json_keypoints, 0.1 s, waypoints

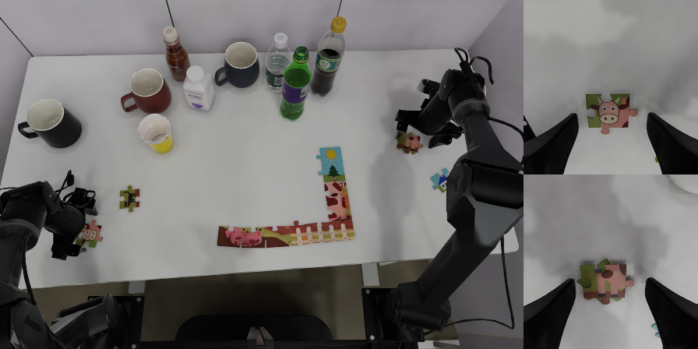R 396 -403 26, 0 0 -100, -35 -94 0, 73. L 180 366 28, 0 0 -100, 98 -18 0, 74. Camera -3 -2 848, 35 -3 -94, -2 -100 2
{"right": {"points": [396.2, -402.7, 145.8, 411.9, -359.2, 25.7, 379.7, -446.6, 26.0]}, "left": {"points": [180.2, 366.0, 147.9, 225.9, 358.2, 27.7, 133.9, 374.6, 28.0]}}

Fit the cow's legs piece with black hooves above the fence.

{"right": {"points": [392.6, -399.4, 134.5, 408.8, -355.1, 14.7, 376.6, -442.9, 14.4]}, "left": {"points": [180.3, 367.8, 132.5, 226.9, 359.2, 12.6, 134.2, 376.7, 12.4]}}
